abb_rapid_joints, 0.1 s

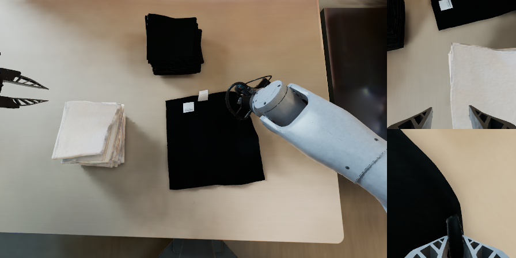R joints -21 -57 -16 -67 61 33 4, 552 -151 19, 43 14 -89, 75 -60 26, 9. L joints -11 -31 34 -53 -51 -28 -74, 480 364 237, 14 -58 -80, -98 5 -21, 26. Camera 304 -5 693, 20 3 -98, 1 -100 -3
T_ROB_R: MoveAbsJ [-21.3,-56.8,-15.6,-66.6,61.1,33.5,4.2], vmax, fine, tool0;
T_ROB_R: g_MoveTo 8.9;
T_ROB_L: MoveAbsJ [-10.9,-30.5,33.9,-52.8,-51.1,-27.6,-74.3], vmax, fine, tool0;
T_ROB_L: g_MoveTo 25.7;

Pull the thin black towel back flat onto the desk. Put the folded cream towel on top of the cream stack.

T_ROB_R: MoveAbsJ [-19.6,-56.8,-18.3,-64.8,56.9,29.4,9.2], vmax, fine, tool0;
T_ROB_R: g_MoveTo 0.0;
